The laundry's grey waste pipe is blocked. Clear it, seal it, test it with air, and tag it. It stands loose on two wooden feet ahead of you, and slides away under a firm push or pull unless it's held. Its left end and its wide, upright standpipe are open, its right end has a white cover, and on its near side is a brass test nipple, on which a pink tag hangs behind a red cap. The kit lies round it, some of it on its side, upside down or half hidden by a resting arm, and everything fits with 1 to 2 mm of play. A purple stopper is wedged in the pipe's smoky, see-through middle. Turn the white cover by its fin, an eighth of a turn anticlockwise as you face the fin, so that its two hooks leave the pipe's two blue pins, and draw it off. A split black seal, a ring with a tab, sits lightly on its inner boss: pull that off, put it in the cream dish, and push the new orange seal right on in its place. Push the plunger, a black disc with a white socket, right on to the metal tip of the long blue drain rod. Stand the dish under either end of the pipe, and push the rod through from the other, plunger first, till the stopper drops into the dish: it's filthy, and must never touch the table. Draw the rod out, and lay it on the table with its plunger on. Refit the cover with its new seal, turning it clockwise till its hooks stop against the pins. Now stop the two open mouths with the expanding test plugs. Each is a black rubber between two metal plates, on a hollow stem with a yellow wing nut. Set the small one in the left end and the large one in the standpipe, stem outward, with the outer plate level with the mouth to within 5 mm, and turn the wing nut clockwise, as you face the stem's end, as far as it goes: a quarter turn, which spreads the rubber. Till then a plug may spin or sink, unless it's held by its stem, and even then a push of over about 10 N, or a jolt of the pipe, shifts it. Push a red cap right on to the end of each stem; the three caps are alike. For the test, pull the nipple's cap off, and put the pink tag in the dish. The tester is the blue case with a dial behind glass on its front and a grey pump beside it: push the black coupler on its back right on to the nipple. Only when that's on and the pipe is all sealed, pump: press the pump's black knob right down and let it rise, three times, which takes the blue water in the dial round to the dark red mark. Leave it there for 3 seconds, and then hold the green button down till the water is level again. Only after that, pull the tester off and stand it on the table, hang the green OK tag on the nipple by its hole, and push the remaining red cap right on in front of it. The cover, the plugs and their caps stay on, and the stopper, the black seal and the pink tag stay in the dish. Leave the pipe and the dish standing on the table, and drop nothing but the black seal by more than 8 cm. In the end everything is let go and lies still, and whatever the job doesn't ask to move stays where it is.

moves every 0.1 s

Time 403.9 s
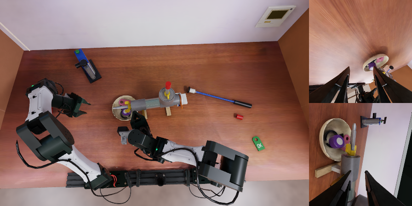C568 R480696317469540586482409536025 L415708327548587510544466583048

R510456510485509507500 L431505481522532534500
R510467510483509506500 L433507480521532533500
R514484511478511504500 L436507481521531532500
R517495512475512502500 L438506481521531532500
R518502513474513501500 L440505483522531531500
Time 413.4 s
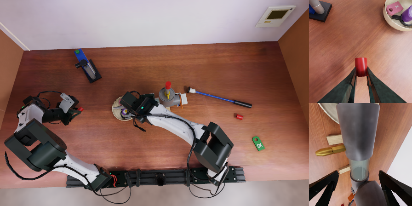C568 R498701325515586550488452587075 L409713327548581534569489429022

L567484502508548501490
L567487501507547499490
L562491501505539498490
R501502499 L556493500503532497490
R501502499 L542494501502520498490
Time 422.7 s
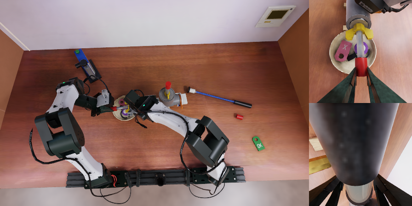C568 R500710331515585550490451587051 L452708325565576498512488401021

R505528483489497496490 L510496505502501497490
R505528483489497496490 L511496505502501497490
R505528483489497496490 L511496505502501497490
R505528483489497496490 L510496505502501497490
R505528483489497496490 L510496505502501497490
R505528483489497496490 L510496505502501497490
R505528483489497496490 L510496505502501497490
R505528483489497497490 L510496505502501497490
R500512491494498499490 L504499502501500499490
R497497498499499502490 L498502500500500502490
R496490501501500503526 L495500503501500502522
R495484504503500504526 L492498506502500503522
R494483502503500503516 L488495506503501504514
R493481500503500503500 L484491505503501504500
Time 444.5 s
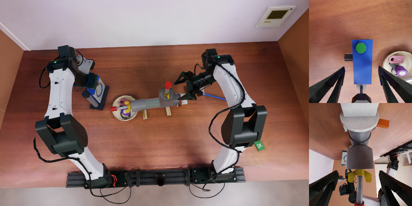C568 R522681340422562489514500401076 L424692355504597523599499487068

hold
hold
hold
L500503502
L501507504501501501500
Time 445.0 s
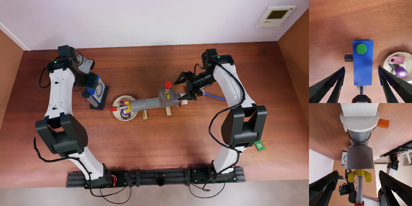C568 R522681340422562489514500401076 L423692356504597524599499488068

L501514504
L502519501
L504524497496501500500
L505524493495501499500
L505522492495501499500
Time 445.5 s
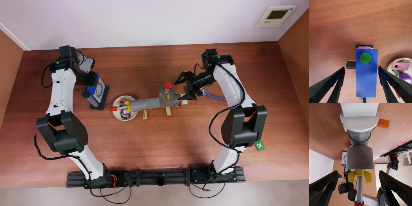C568 R522681340422562489514500401076 L423695359503596527599500488068

L505520492495501499500
L506520493495501499500
L506522493495501499500
L506520492495501499500
L507519492495501499500
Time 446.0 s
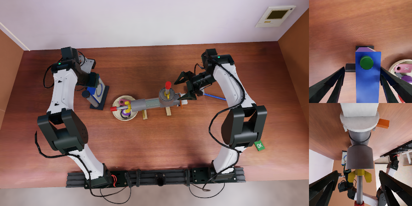C568 R522681340422562489514500401076 L422698360503596527599500488068

L507517492496502500500
L507516491496502500500
L506515490495502499500
L505512490495501499500
L505511491496501500500
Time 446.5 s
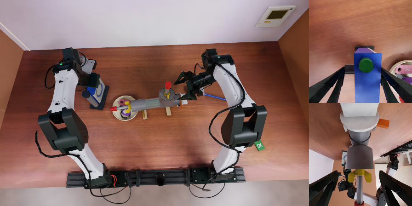C568 R522681340422562489514500401076 L423699361503596527599500488068

L505511491496501500500
L505511491496501500500
L505511491496501500500
L505511491496501500500
L505511491496501500500
L505511491496501500500
L504508492497501500500
L502504495
L500501498
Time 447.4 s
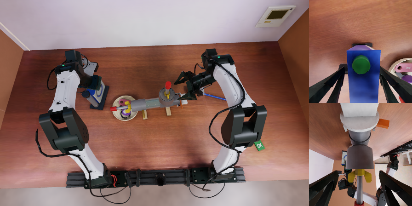C568 R522681340422562489514500401076 L424702358504597524599499487068

hold
hold
R498502500500501500515 L499495501500501501463
R496503500499502500515 L499492502501501501463
R491507497498502500507 L499492503501501501482
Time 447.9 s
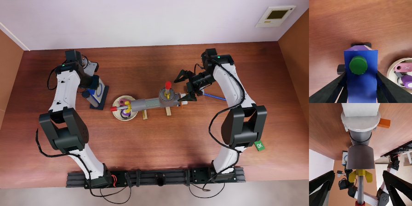C568 R522681340422562490513501401090 L425702358505597524599498487042

R487511495 L498492503501501501490
R488510493498500500500 L498491503501501501490
R491506493 L498492503501501501489
R496503495 L498482504503501502490
R498501495 L498472504505501502490
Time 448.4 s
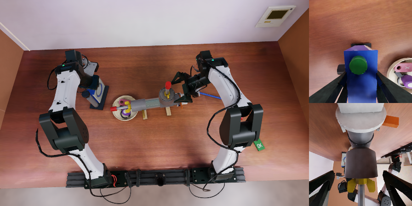C568 R518685340422562489513499401090 L425702358505597523599498487042

R499500495 L499463503506502502490
R499499496 L499454502506503502490
R499499496 L503446494506505502490
R499499496 L506439488507508502490
R499499496 L508429488511510503490
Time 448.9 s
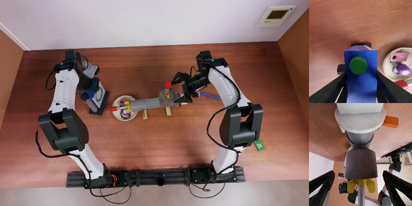C568 R518685340422562489513499401090 L426700350507599512599495484042

R499499496 L510418489516510503490
R499499496 L507425499518508503490
R499499496 L507428500518508503490
R499498496 L510434491514509502490
R499497498 L513433482512510501490
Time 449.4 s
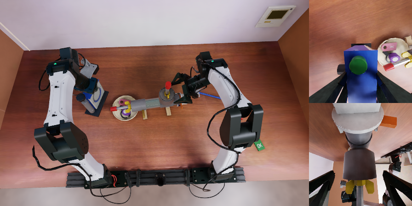C568 R518685339422562489513499401090 L429687344506599515597497476042

R500498499 L513432482513510501490
L515432481514511500490
L517436478513512500490
L517444479512511500490
L522450477512514499490
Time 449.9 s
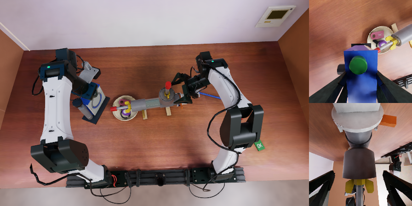C568 R518685339422562489513499401090 L435675333508599513594497466042

L527455476513516499490
L525461476511515499490
L530472471509517498490
L532482469507518498490
L531486472506517498490
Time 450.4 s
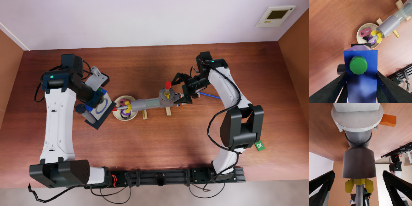C568 R518685339422562489513499401090 L445670324511598515586498448042

L532485473507517497490
L533485471507518497490
L530485473507516497490
L532484472508517497490
L532486470507517497490
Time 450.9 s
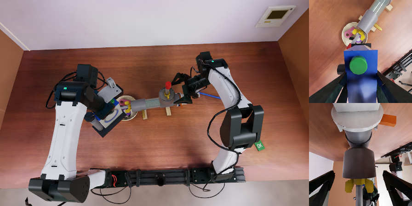C568 R518685339422562489513499401090 L458671313515598512573497432042

L530487472507516497490
L530487472506516496490
L531488471506516496490
L529488472505515496490
L530489472506516496490
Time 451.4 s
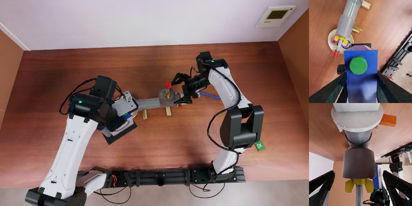C568 R518685339422562489513499401090 L470671302517598509556498417042

L531492471506516496490
L526492476505514496490
L524501483504512496490
L524511488503511496490
L521512489502510496490
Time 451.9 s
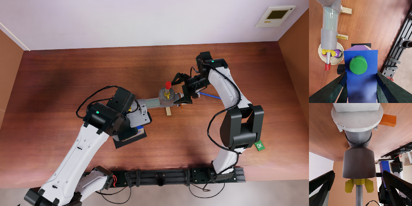C568 R518685339422562489513499401090 L481677294519598506538498408042

L519516492502509496490
L520520497503508495490
L519520497502508495490
L518522495501509496490
L520524497501509496490
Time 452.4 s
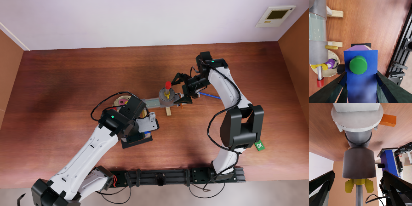C568 R518685339422562489513499401090 L488689293521598506529499404042

L520524498501509496490
L514513497500507497490
L512508499500507497490
L513506503501507496490
L513507505501507495490
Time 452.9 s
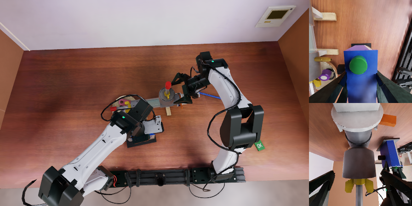C568 R518685339422562489513499401090 L493699294521598504522499402042

L511506502501507496490
L509501500501506496490
L508496503501505496490
L507494506501504495490
L507494509501503495490
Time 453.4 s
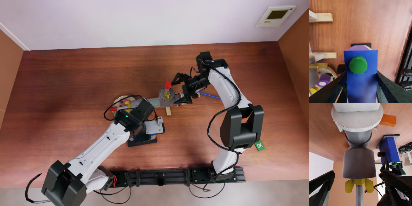C568 R518685339422562489513499401090 L494702294520598502518499402042

L507494511501502495490
L506494510501502496490
L506494511501501497490
L505494511501500497490
L504494511501500497490
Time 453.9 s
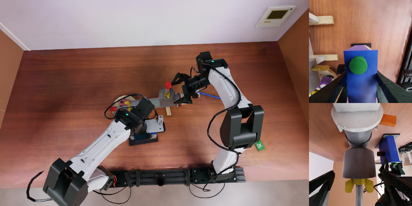C568 R518685339422562489513499401090 L495702295522598501517498402042

L503494509501500497490
L503494509
L503494508
L503494508
L503494508
L503494508
L503494508
